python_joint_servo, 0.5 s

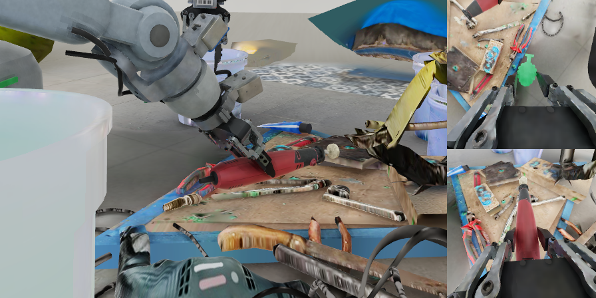R joints -48 60 -25 86 30 -29 0, 455 -7 68, 49 47 -74, 69 -72 0, 42. L joints 40 -20 23 -106 -12 29 52, 328 238 172, 2 -35 -94, -99 -15 4, 39. Camera 513 -876 359, -13 95 -29, 99 13 0
right.servo_j([-0.833, 1.045, -0.432, 1.504, 0.526, -0.501, 0.002])
right.gripper.move(0.042)
left.servo_j([0.697, -0.351, 0.406, -1.850, -0.210, 0.507, 0.901])
left.gripper.move(0.039)

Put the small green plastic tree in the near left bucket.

right.servo_j([-0.824, 1.096, -0.468, 1.355, 0.498, -0.403, -0.019])
right.gripper.move(0.000)
left.servo_j([0.869, -0.018, 0.347, -1.832, -0.594, 0.402, 0.659])
left.gripper.move(0.000)
